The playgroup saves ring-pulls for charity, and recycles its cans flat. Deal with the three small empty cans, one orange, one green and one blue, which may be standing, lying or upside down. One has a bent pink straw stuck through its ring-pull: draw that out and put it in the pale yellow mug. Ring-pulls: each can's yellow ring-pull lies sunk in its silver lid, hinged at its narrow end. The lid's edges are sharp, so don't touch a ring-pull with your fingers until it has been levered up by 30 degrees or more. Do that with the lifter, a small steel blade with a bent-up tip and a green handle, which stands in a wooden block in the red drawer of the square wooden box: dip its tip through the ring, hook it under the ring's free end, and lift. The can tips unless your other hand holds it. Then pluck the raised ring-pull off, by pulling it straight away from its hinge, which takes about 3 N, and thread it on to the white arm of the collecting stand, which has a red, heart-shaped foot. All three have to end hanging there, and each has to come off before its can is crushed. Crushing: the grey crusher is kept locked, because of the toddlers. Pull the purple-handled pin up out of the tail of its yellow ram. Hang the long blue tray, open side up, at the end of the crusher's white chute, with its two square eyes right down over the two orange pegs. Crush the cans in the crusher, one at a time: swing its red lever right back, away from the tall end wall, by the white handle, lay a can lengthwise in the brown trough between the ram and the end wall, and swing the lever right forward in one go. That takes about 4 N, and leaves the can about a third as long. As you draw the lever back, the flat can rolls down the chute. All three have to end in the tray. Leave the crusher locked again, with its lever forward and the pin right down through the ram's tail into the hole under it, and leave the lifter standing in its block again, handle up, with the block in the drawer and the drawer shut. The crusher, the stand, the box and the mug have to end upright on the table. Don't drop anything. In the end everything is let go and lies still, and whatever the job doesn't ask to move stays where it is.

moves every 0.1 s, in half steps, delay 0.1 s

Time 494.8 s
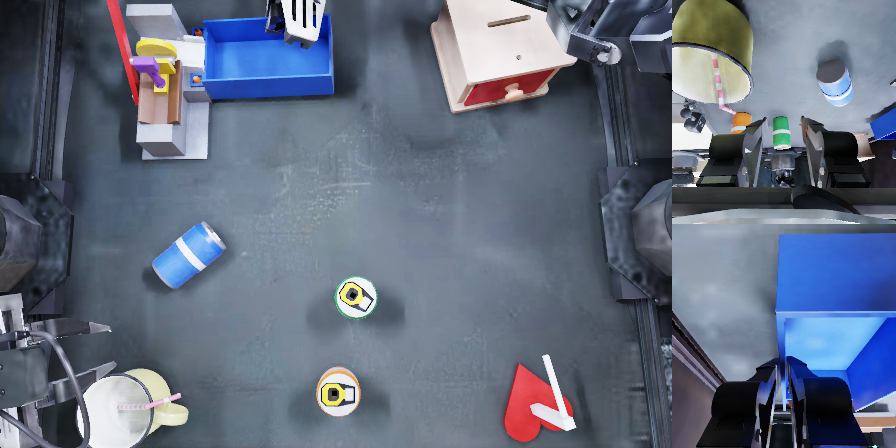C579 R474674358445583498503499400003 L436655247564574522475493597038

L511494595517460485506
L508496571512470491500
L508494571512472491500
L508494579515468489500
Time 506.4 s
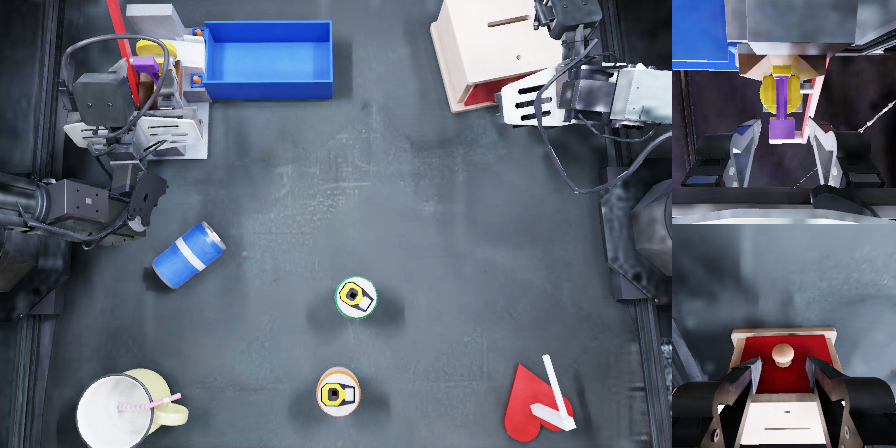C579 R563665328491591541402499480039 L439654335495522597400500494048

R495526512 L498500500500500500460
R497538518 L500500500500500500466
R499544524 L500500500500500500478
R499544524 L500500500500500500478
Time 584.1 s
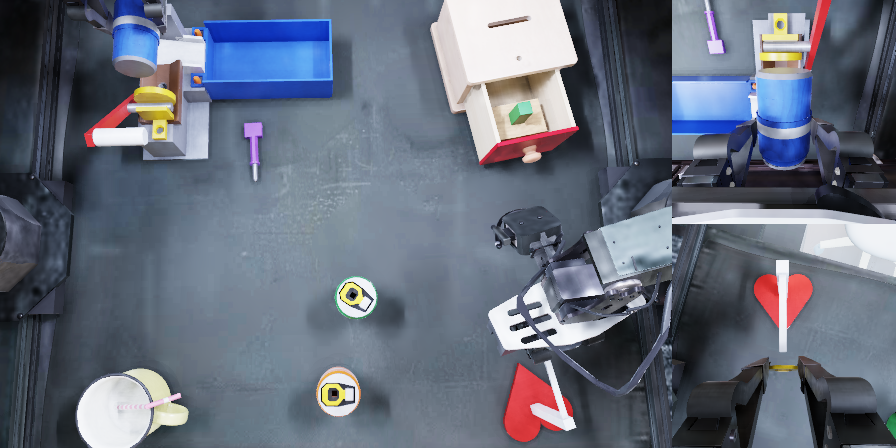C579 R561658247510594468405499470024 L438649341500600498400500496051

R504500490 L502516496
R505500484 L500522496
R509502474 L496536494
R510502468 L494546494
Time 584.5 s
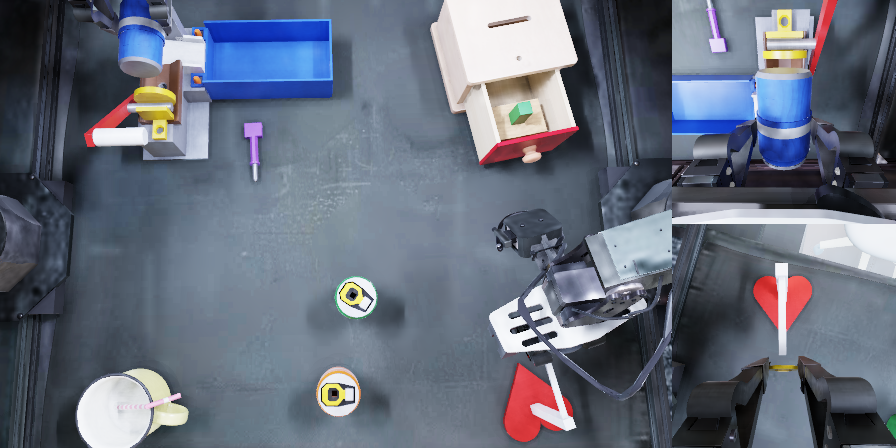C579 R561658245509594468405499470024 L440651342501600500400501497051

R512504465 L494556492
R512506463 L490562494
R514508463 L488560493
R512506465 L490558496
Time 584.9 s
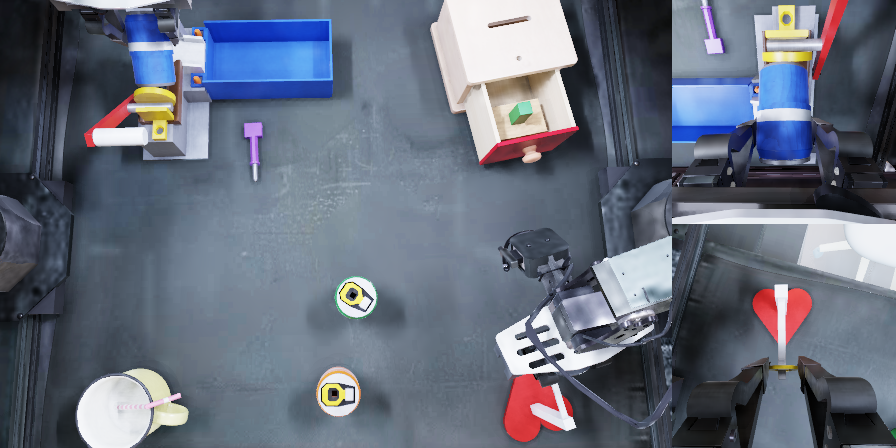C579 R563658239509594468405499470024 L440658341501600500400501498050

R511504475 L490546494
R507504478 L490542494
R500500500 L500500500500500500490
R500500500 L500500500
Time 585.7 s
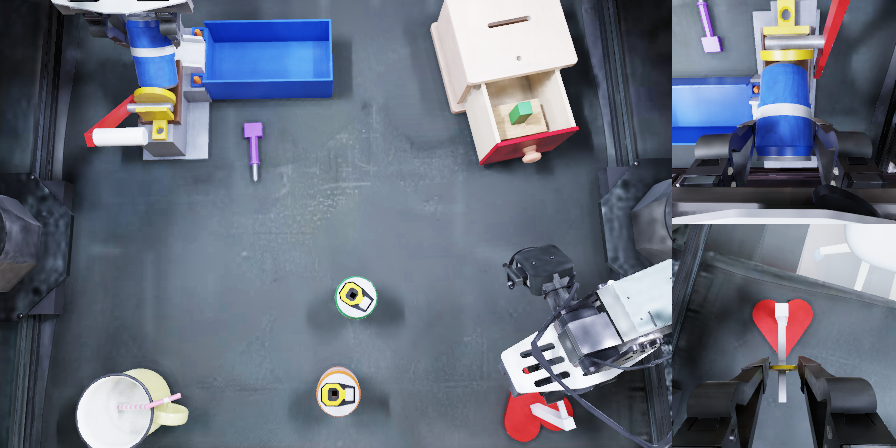C579 R564659236509594468405499470024 L440658341501600501400502498049

R505502486 L498504498498500500515
R507502478 L496504498498498502512
R507502474 L496502498
R505500480
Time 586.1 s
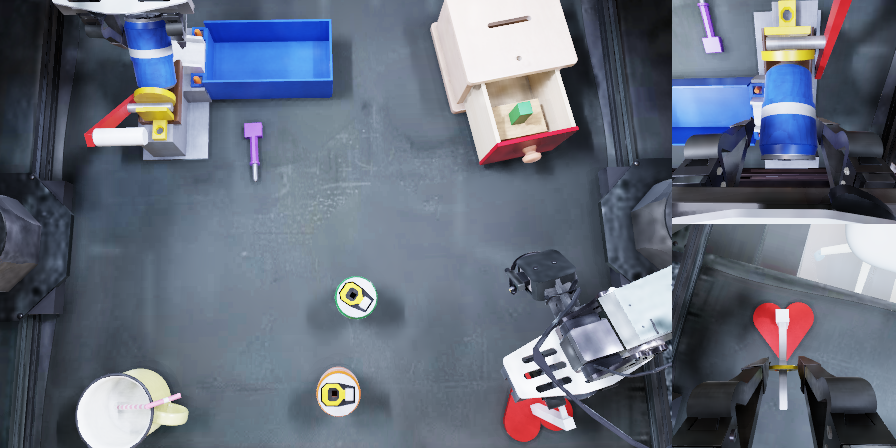C579 R565660235510594468405500470024 L441659341502600501400502499062

R503500482
R503500480
R503498480
R501498486
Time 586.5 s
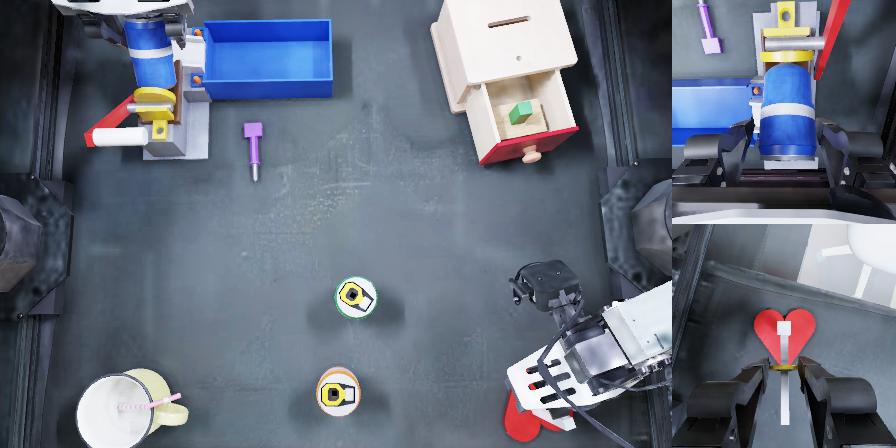C579 R566660232510594468405500470024 L440659341501600500400501498062

R498496492
R496496494 L500500500512500501500
R496494494 L500498500522498501500
R496496494 L500494498532500502500
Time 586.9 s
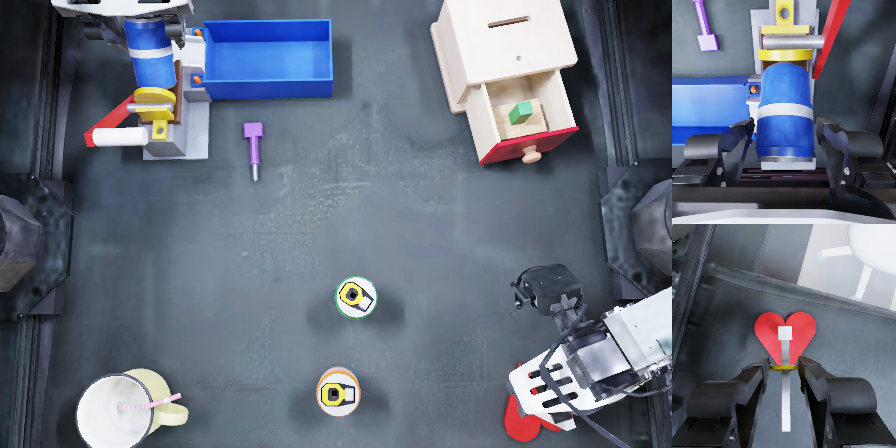C579 R566660231510594468405500470024 L440660342500600503400500497062

R498496496 L500488498540500500500
L498486498542500500500
L498486500544502500500
L498488500542502502500
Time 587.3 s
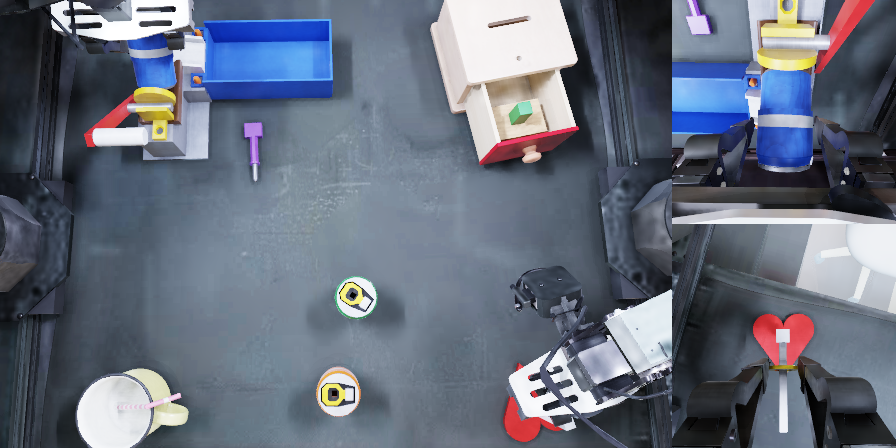C579 R566660231509594468405499470024 L440659341498597525400500494062

L500488500540504502500
L498492500524504501500
L498494502512504501500
L496496504
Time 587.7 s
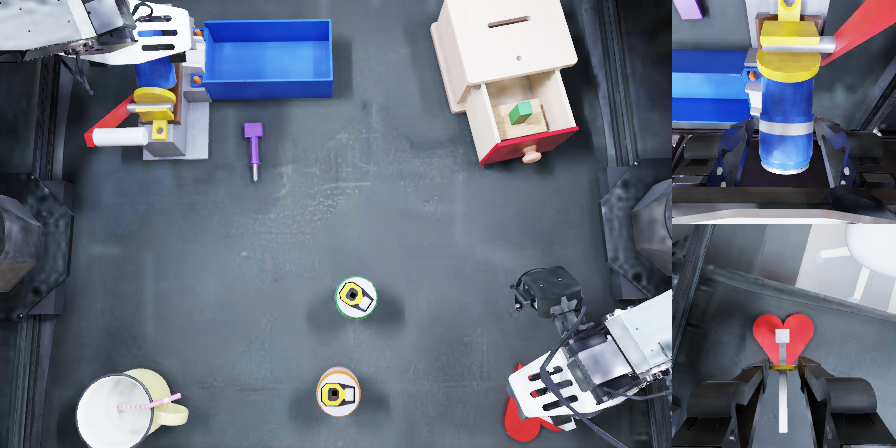C579 R566660231509594468405499470024 L440658341498590543400500495062

L498496502
L498496500
L498496500
hold
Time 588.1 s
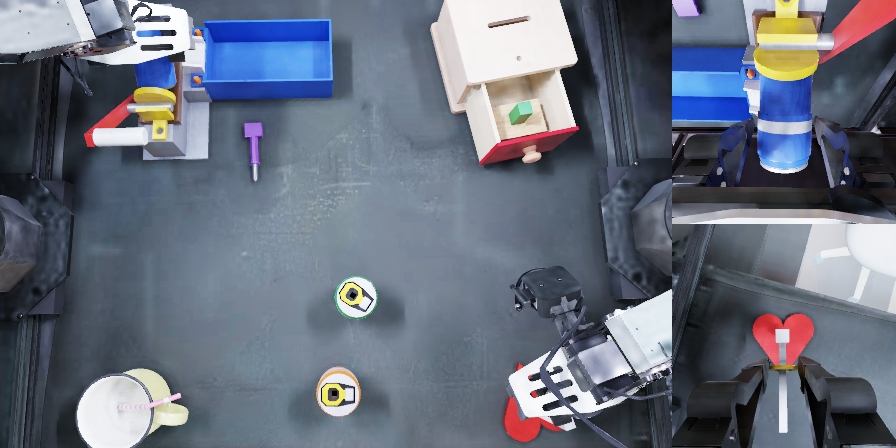C579 R566660231509594468405499470024 L439658341497590544400500495062

hold
hold
hold
R500500500500500500517 L500498500500500500460
R500500500500500500517 L500500500500500500460
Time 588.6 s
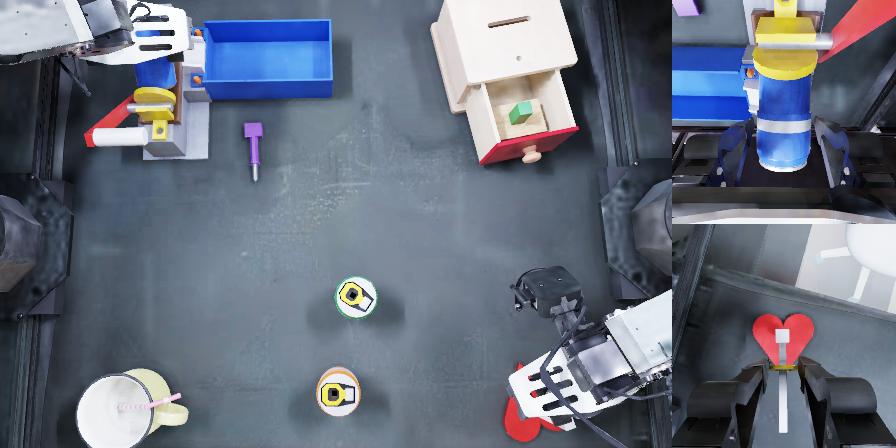C579 R566660231509594468405499470025 L439658341498590545400500495051

R500500500500500500514 L500500500500500500460
L500500500500500500460
L500498500500500500460
hold
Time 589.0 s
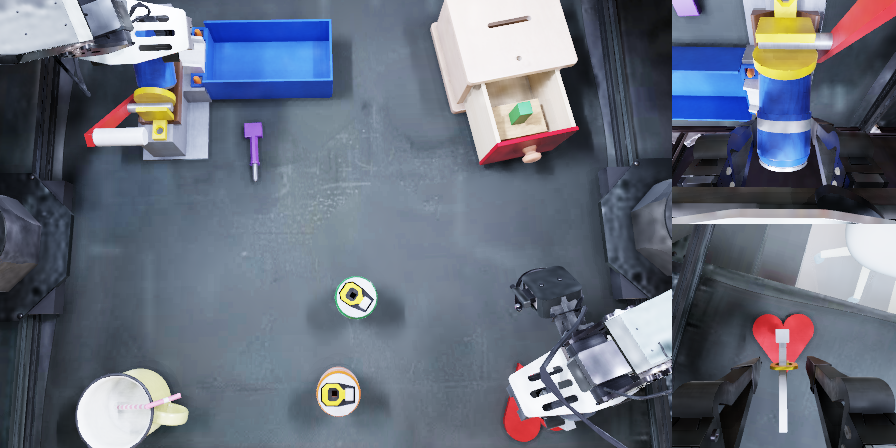C579 R566660231509594468405499470039 L439658341498590544400500495051

hold
R498486504 L500494502
R498472508 L500490502
R495458526502502502500 L500484504
R492454542506504502500 L504478506498500500490
R491464564510506502500 L504476506488500497490
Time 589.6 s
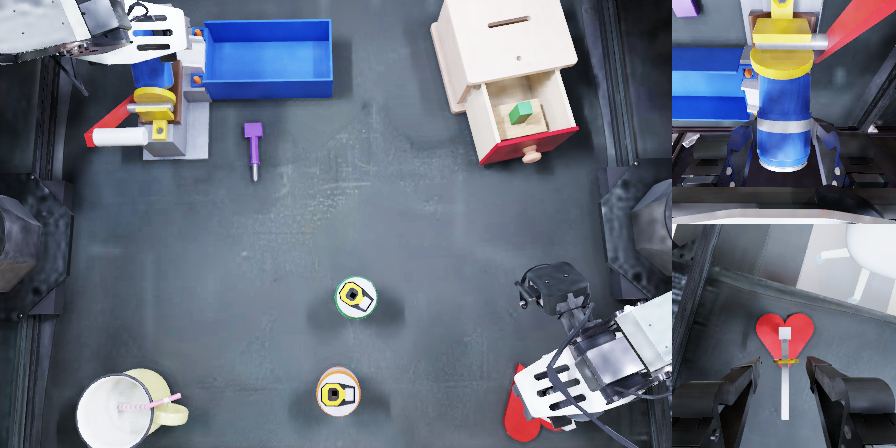C579 R565654234509595469405499470039 L439657341497590544400499495051

R492478578512506503500 L502478504478500497490
R494486582512504505500 L498478506476496497490
R498492584510504502500 L500482506474496497490
R504498588510502501500 L500488504472496497490
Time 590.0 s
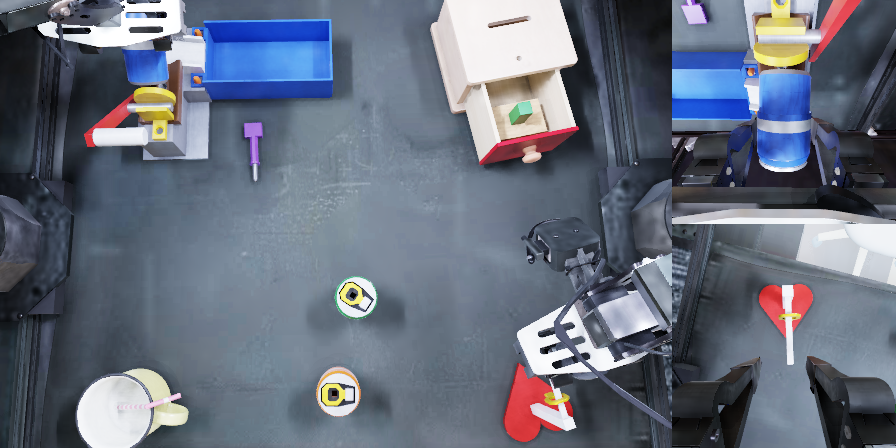C579 R564650246506597474404498473039 L439653341498595531400499496051

R503502592508504500500 L500488504470496496490
R505504564506502500500 L502492506478496499490
R507504564506502498500 L502494506478498499490
R506504570506500498500 L504496504474500499490
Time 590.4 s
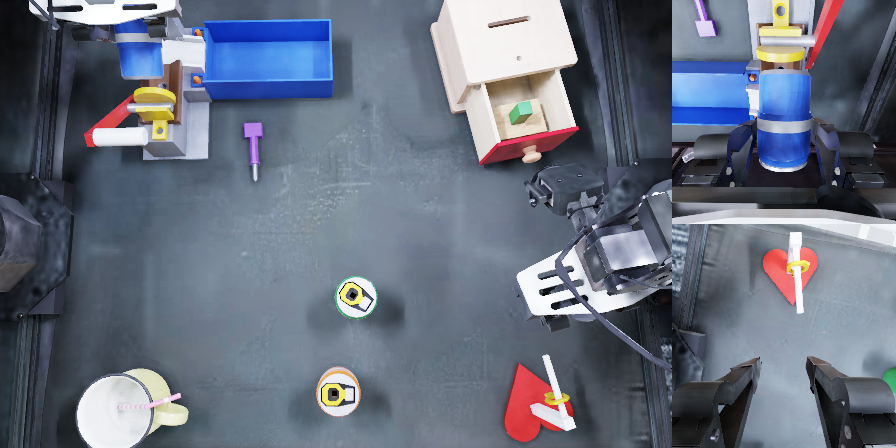C579 R563649258504597477403498474039 L438651340498598518400499495051

R506504586508504498500 L502496504472498497490
R505506564506504498500 L502496506480496497490
R507506562506502498500 L502498504480496497490
R507504568506500498500 L504498504476498497490
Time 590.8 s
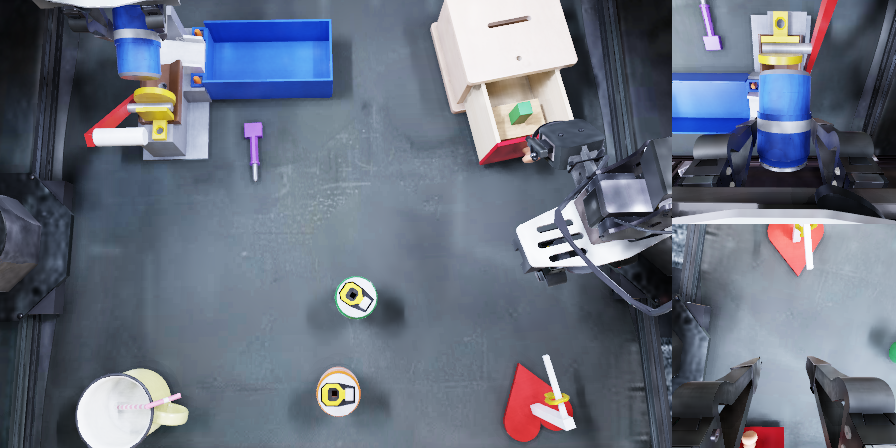C579 R563648269503598481403498475039 L438650339499600504400499495051

R508504586506504498500 L502496504470498496490
R507506562504504498500 L502498506480498497490
R505504560504504498500 L502498506480498497490
R505506568506500498500 L504498504478498497490
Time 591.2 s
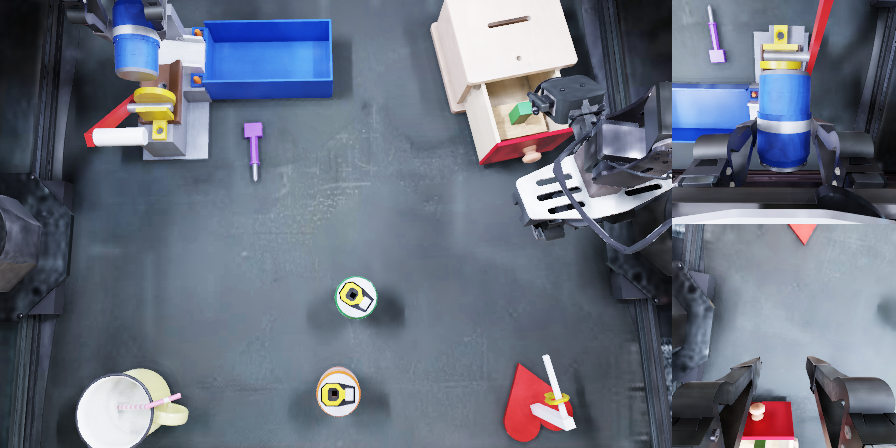C579 R563648281502599483403498476039 L438650339499600490400499495051

R504504586508502498500 L502496504474498497490
R501502562506504498500 L502496506482498497490
R501504560 L502498506490498498490
R500504570506500500500 L504498506
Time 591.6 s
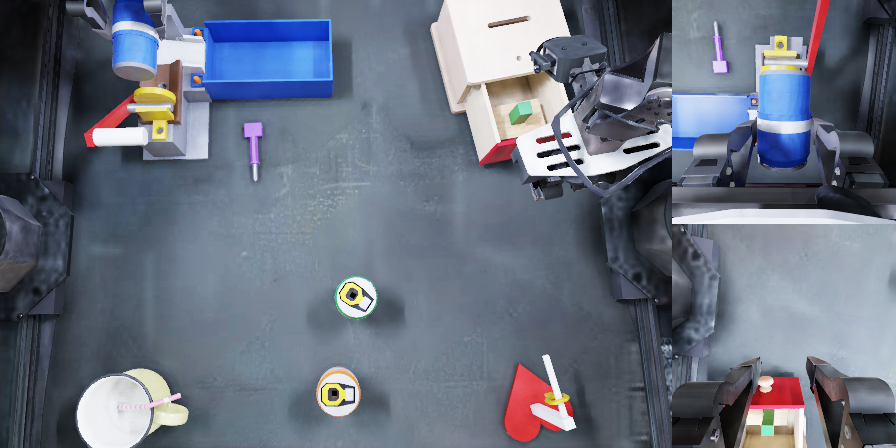C579 R563648292502599487403499477039 L438650339500598478400498494051

R500506588508504500500 L504500506
R499504564506504500500 L502500508
R499508562506504500500 L502498508
R499510566506502500500 L502498506
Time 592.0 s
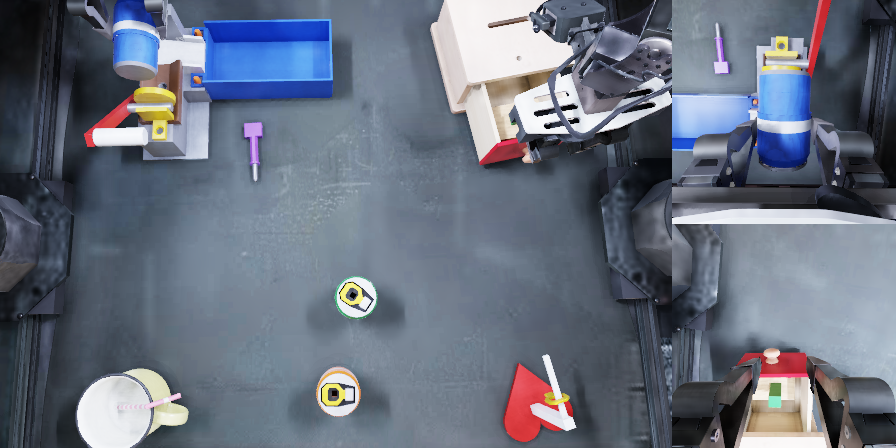C579 R563649305501600490403499478039 L438650339500597477400499494051

R500512574508502500500
R501512564506504500500
R499514550506502502500
R500516540506502502500
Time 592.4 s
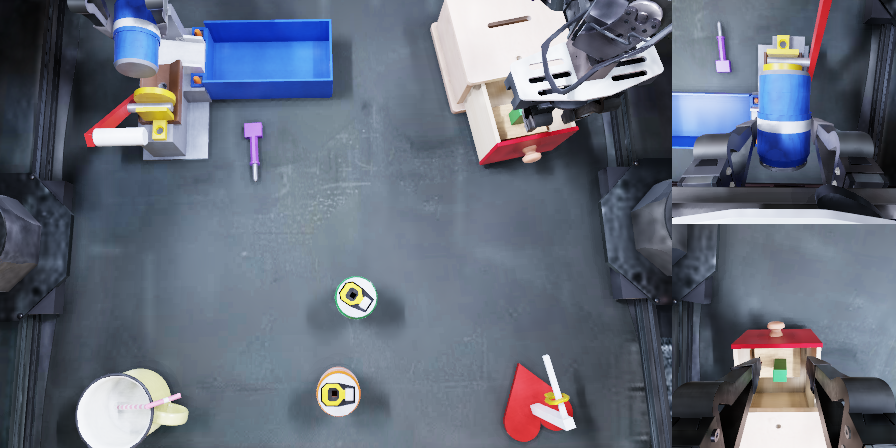C579 R563651314500600493402499479039 L439649339501597477400499494051

R502516534506502500500
R505516528506502500500
R505516522
R505516520
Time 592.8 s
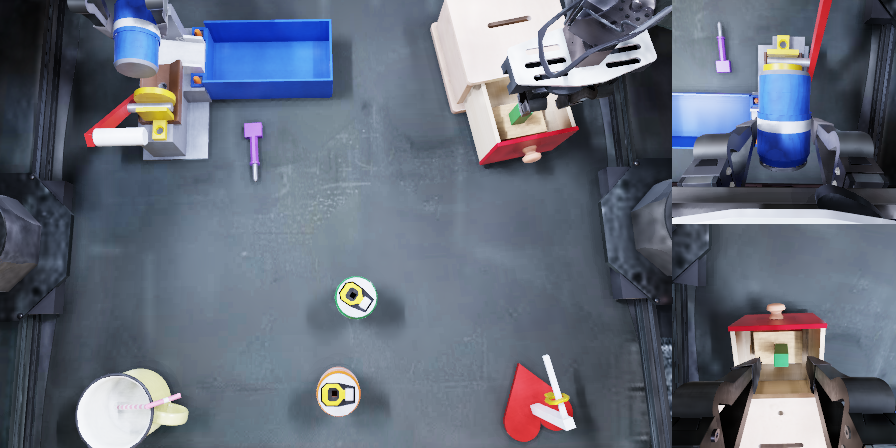C579 R562652319498600497402498481039 L439649339501597477400499494051

R507516518502500498500
R507516518504502498500
R507516516
R509514510
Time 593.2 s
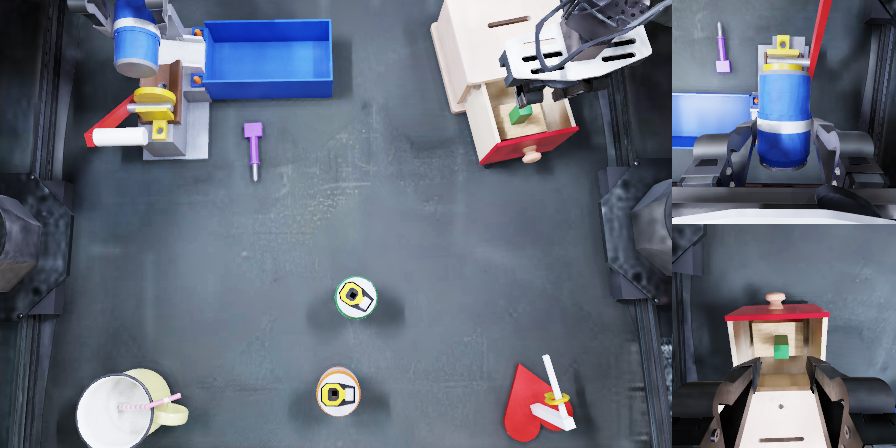C579 R562654322497600499402497481039 L439649339501597477400499494051

R510512506
R510510502
R510510501
R510510501
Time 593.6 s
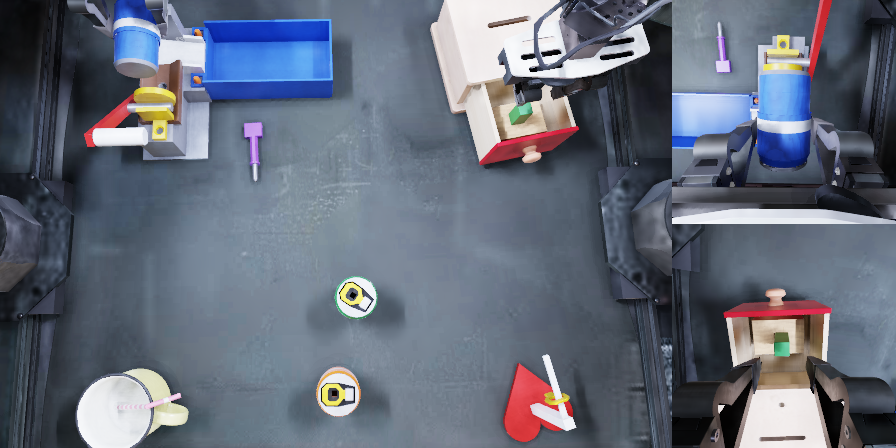C579 R562654323498600500402498481039 L439649339501597477400499494051

R508506502
R504504502
hold
hold
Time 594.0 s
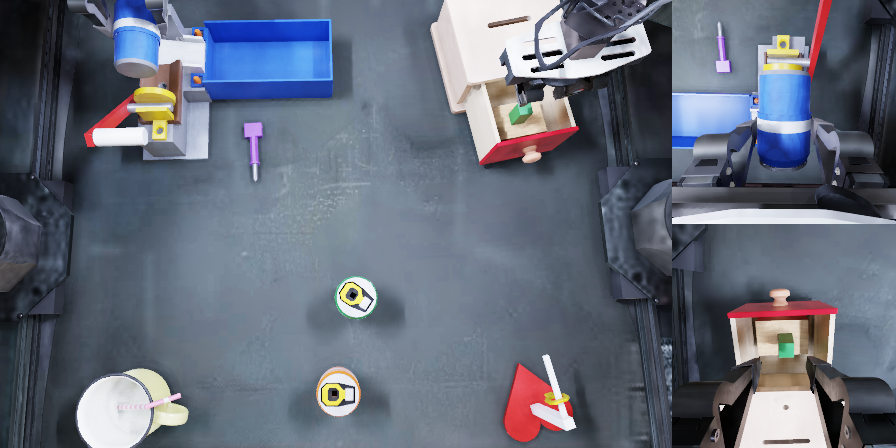C579 R563655323499600499402499482039 L439649339501597477400499494051

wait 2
R498516500 L500502502
R498532500 L500504500
R496546500 L500504502
R496554500 L500506500
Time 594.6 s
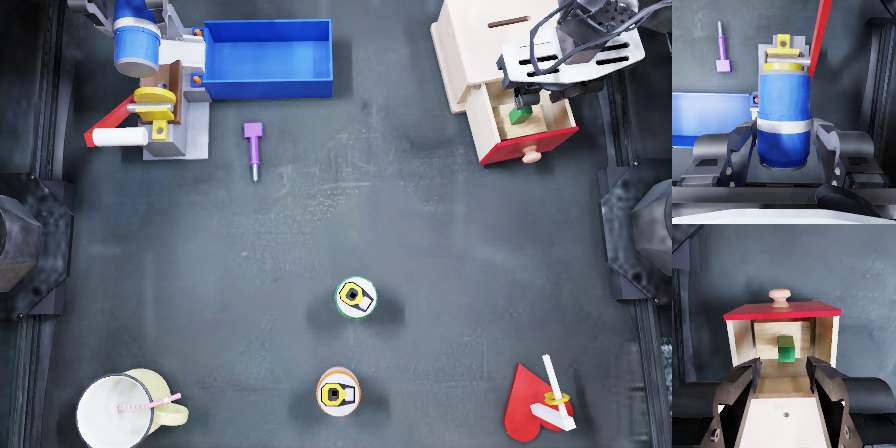C579 R563659324499600499402499482039 L439649340501597477400500494051

R496556500 L500512498498502502490
R494554500 L500518498496502504490
R496534500 L500524498494502504490
R498514498 L500526496494502504490
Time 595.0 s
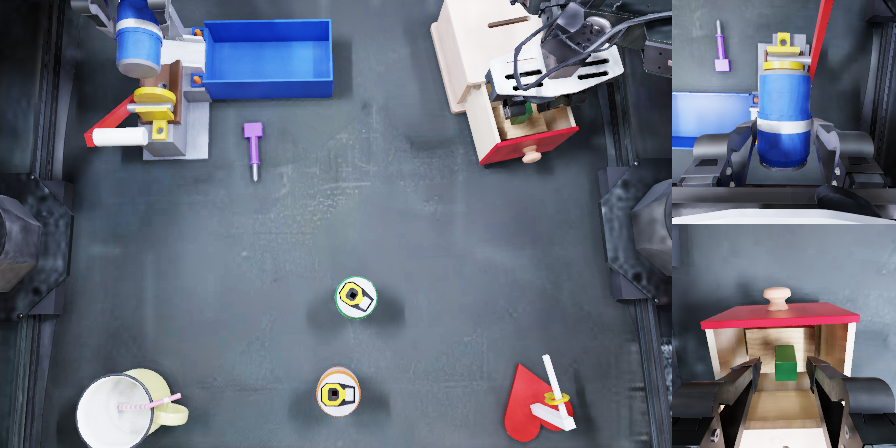C579 R563669324499600500402499482039 L439652340500597476400498494051

R498502498 L500530498
L498536498
R498500496 L498540498502500500490
L496538498
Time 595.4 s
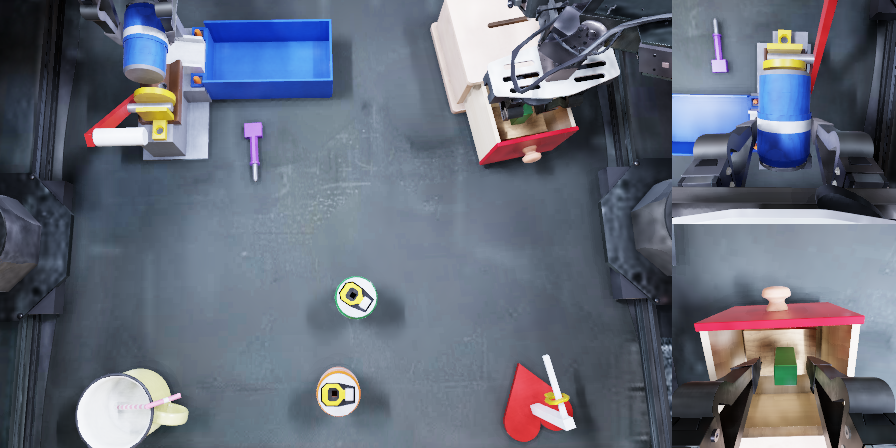C579 R563669324499600500402499482039 L439656340500597475400499494051

L496534496
L496526496
L496524496502500500490
L496524498
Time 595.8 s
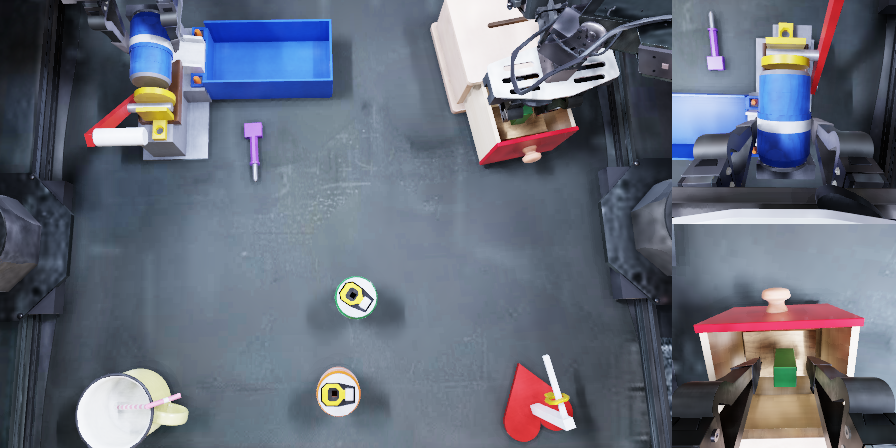C579 R562669324499600499402499481039 L439660340501597476400499494051

L496522498
L496522498
L494522498
L494516498
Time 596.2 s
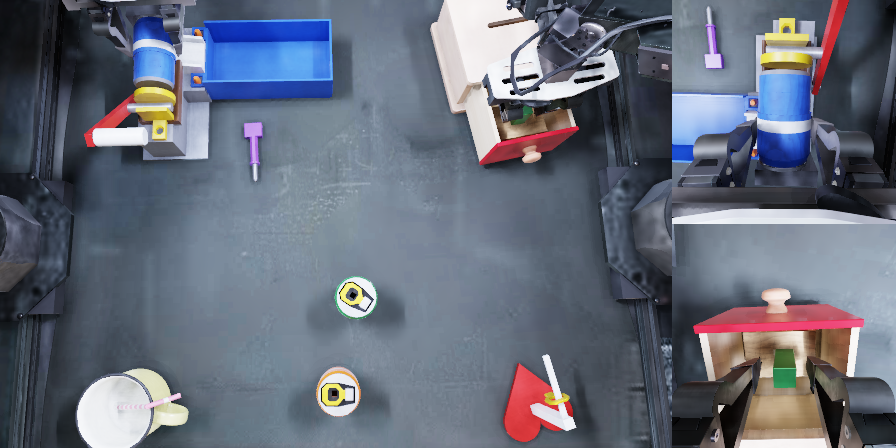C579 R562669324499600499402499481039 L439662340501597477400500494051

L494510496
L494508496
L494508498
L496506498
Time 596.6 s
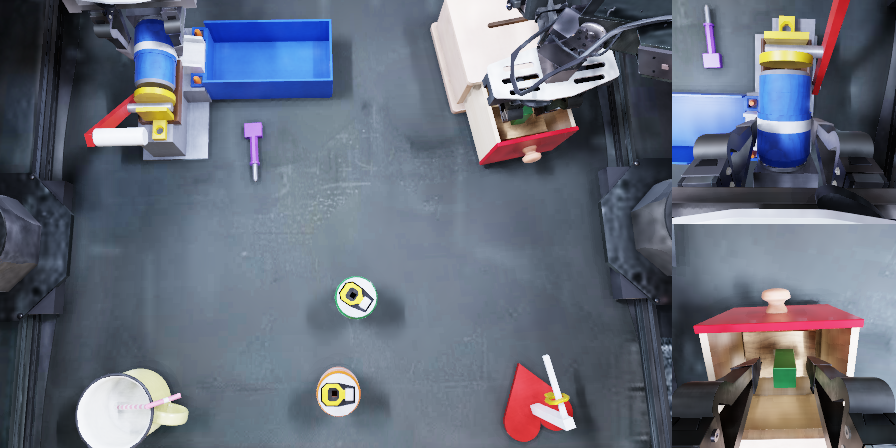C579 R562669324499600499402499481039 L439664340501597477400500494051

L496504498
L498502498
hold
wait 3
L500500498500500500514
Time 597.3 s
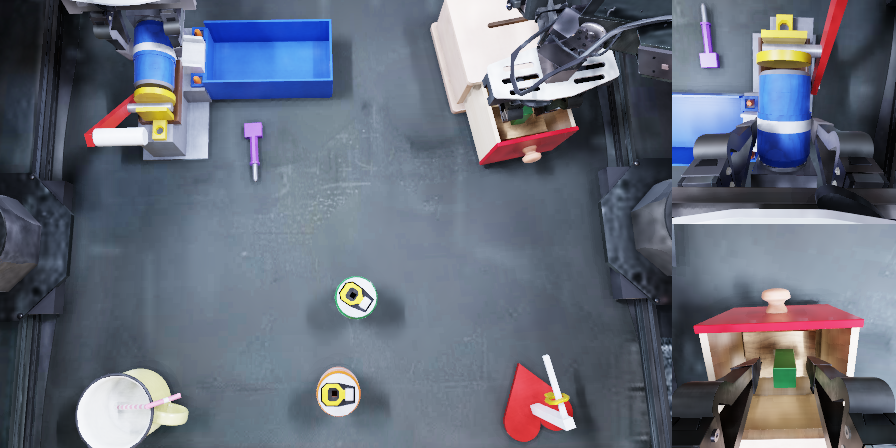C579 R562669324499600499402499481039 L439664340501597477400499494051

L500500498500500500513
L500500498500500500510
hold
hold
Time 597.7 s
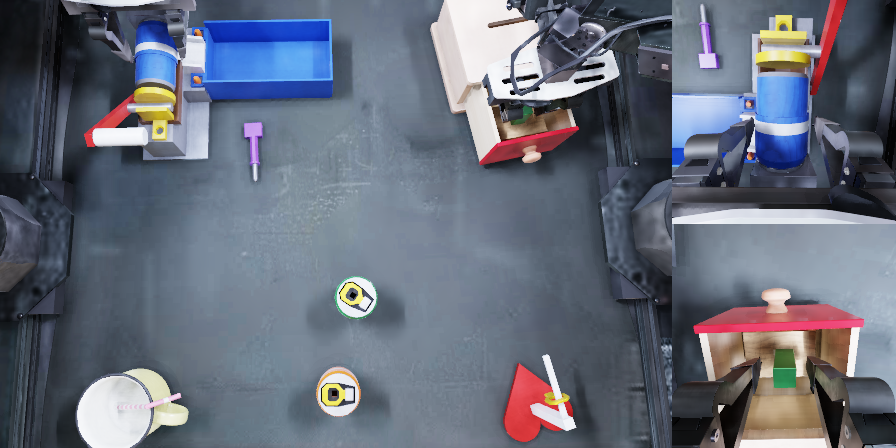C579 R562669324499600499402499481039 L439664340500597477400499494062

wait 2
L500486502
L500472506
L501448514
L503430520
L503428520506494498500
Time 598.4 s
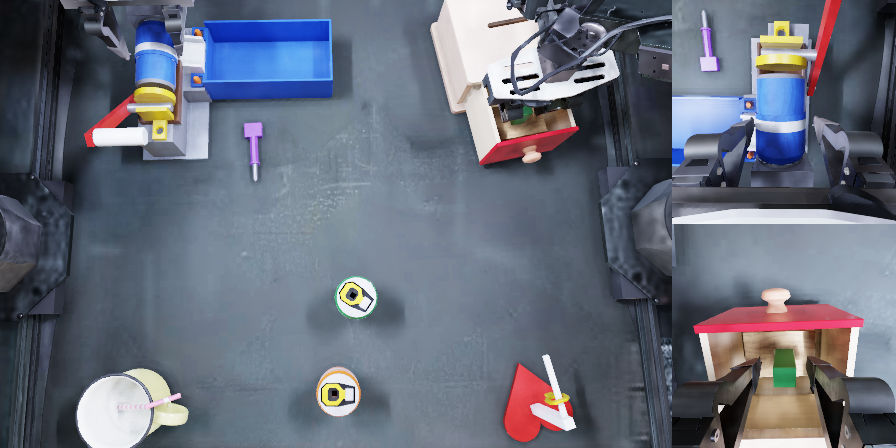C579 R562669324499600500402499481039 L438659340499597475400498495062

L503434518506486498500
L504448508508474498500
L504458500510464501500
L505462488510460501500
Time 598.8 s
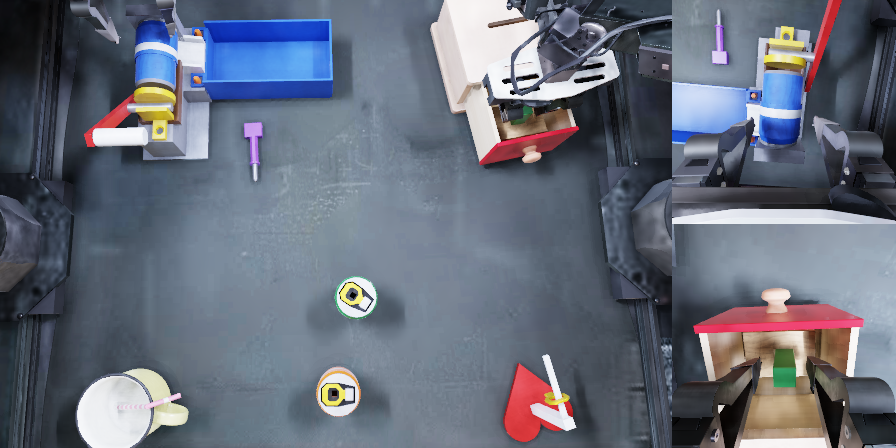C579 R562669324499600500402499481039 L438652341500597477401497484062

L503466476508460502500
L504466464508460502500
L506464456508460502500
L509460450508460502496
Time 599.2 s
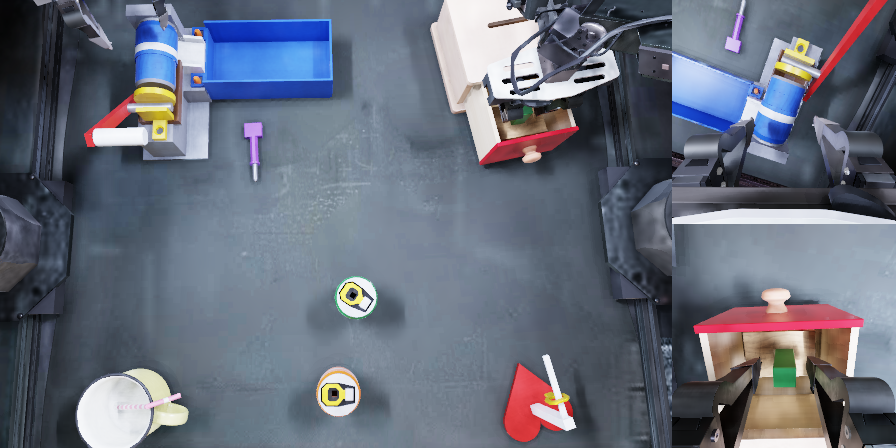C579 R562669324499600500402499481039 L438648337503598481410495457062

L507460446508460502500
L505460442508460504495
L505460440506460504500
L505460438506462504495
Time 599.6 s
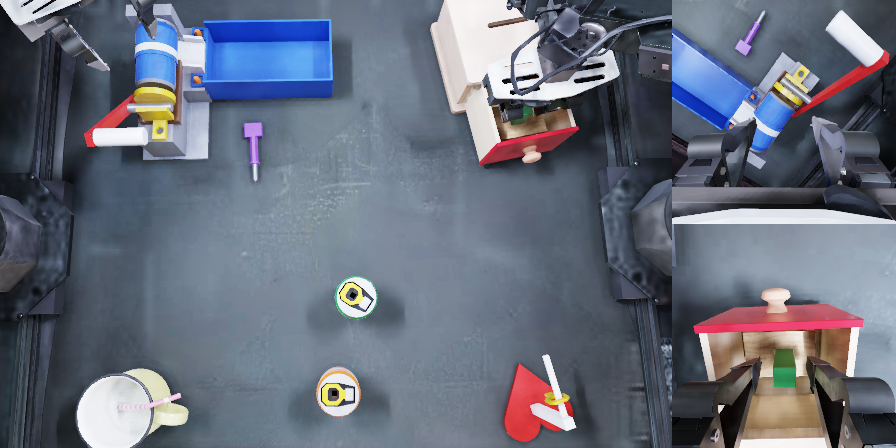C579 R562669324499600500402499481039 L439641327505599487428495431056

L503464438506462504500
L501466438506460504500
L501470440506460504500
L501474442506462504495
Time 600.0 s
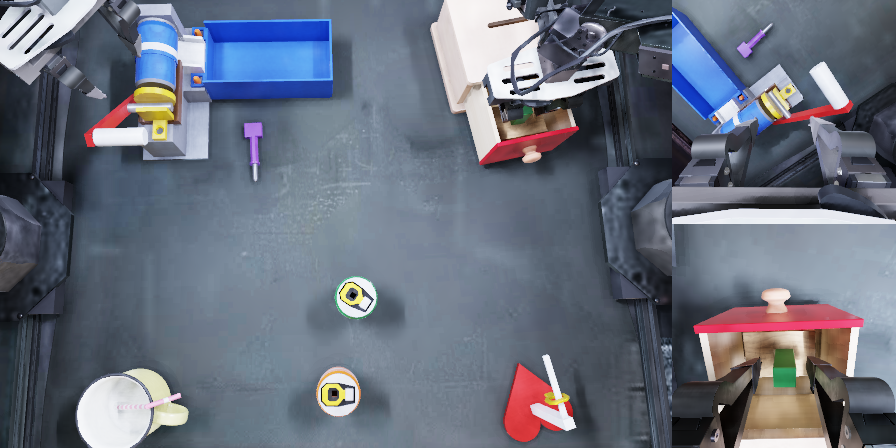C579 R562669324499600500402499481039 L439635317505600492449496414053

L503478444504462504495
L503484450504462506495
L500490452504462506500
L500500460506462506500
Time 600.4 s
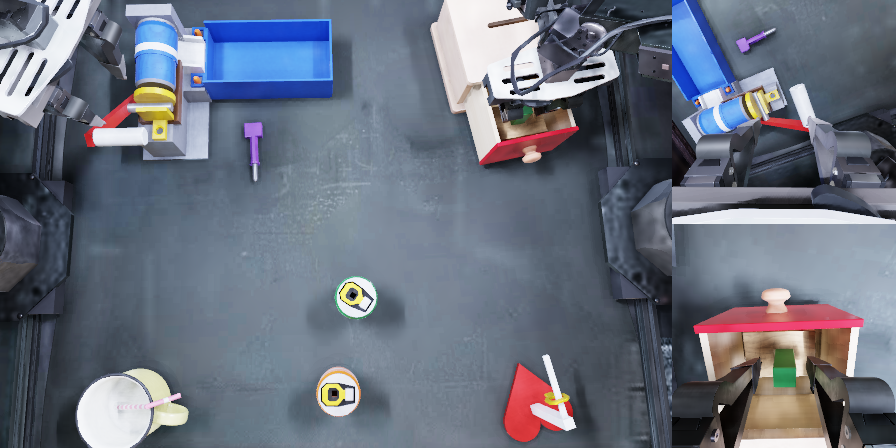C579 R562669324499600500402499481039 L440631309504600496473497404047

L502504466506460506500
L501512476504462506500
L501516482504466504500
L501518490504478504500
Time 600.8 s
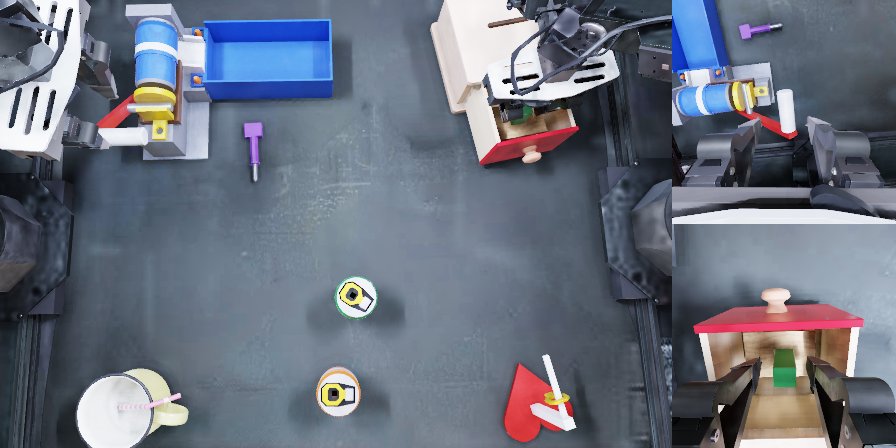C579 R562669324499600500402499481039 L440633304502600499499499400047

L500518494502488502500
L502528496
L502534496
L502536496
